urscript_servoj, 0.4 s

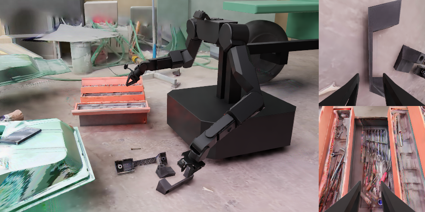R joints 10 45 -5 -92 -46 -11 43, 379 -506 263, 65 -16 -74, -24 -97 0, 31. L joints 5 -38 -14 59 69 2 -51, 349 424 84, 28 -27 -92, 37 -86 36, 38. Camera 943 1687 925, -32 -88 -34, -94 34 0
servoj([0.1775, 0.7827, -0.0935, -1.6104, -0.8067, -0.1966, 0.7448]) # right
rq_move(177) # right
servoj([0.0891, -0.6612, -0.2449, 1.0384, 1.1999, 0.0300, -0.8973]) # left
rq_move(157) # left

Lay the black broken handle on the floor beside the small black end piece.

rq_move(174) # right
servoj([-0.0024, -0.7729, -0.1574, 1.2657, 1.2713, 0.1141, -0.9837]) # left
rq_move(153) # left
